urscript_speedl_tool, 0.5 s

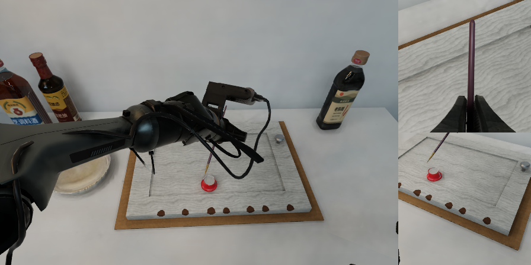R 236 341 111, -46 45 77, 86 0 51, 99. L 39 409 404, 26 75 61, 92 0 -40, 4. Camera 540, -1 72 70, 100 2 0

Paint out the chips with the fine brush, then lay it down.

speedl(in_tool([0.000, 0.000, 0.000, 0.00, 0.00, 0.00]), a=5) # right
rq_move(0) # right
speedl(in_tool([-0.013, 0.008, 0.025, -0.01, 0.01, 0.01]), a=5) # left
rq_move(255) # left
